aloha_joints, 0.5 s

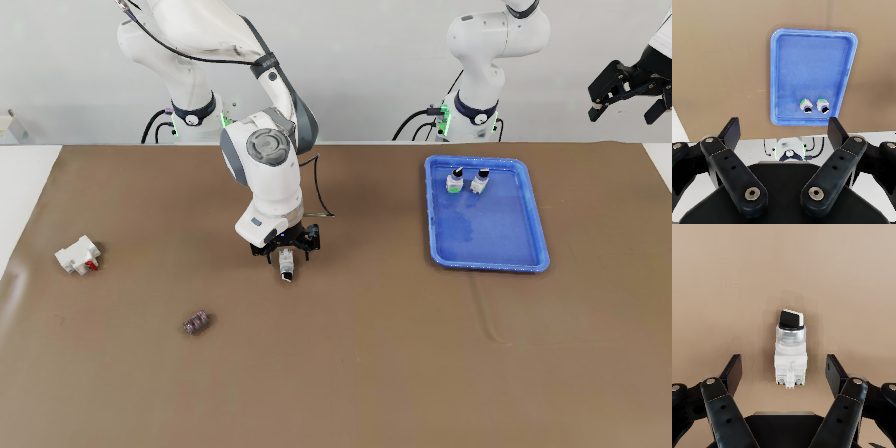R joints 16 19 11 -115 -4 135 26, 530 -121 38, 0 1 -100, 8 -100 -1, 78. L joints 0 -3 0 -86 -2 77 6, 498 438 392, -14 -4 -99, -5 -100 5, 88. Camera 1040 -33 875, -58 2 -81, 3 100 0
[0.001, -0.047, 0.004, -1.509, -0.030, 1.349, 0.113, 1.00, 0.286, 0.334, 0.197, -2.004, -0.067, 2.349, 0.454, 0.88]

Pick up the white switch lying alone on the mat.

[0.001, -0.047, 0.004, -1.509, -0.030, 1.349, 0.113, 1.00, 0.289, 0.335, 0.195, -2.046, -0.077, 2.394, 0.465, 0.88]
